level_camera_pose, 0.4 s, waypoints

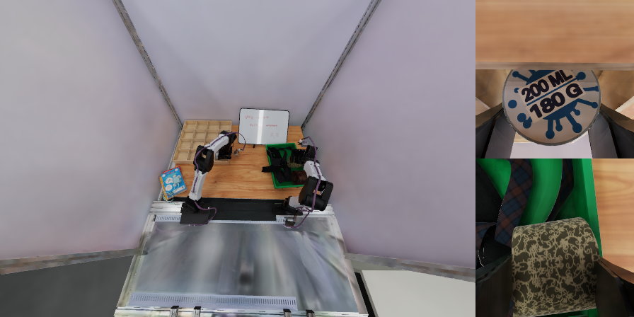R 425 855 504, 4 69 72, 100 -1 -5, 70. L -152 909 568, -22 98 1, -3 0 -100, 59. Camera 953, -1 86 51, 100 1 0
R606714376504569572600499495070 L462727392478598501497500400059

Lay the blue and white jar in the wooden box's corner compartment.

R606714376504569572600499495036 L462727392478598501497500400018
